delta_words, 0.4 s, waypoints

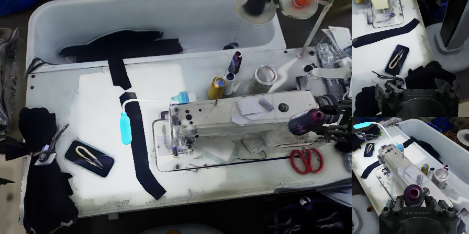R 321 761 281, -54 77 33, 52 0 85, 46. L -399 859 196, 42 91 -2, -7 0 -100, 89. Camera 1075, 0 94 35, 100 0 0

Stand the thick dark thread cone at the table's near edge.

R down 40 near 40 tipaway 0 close 21 L right 0 tipaway 0 open 1
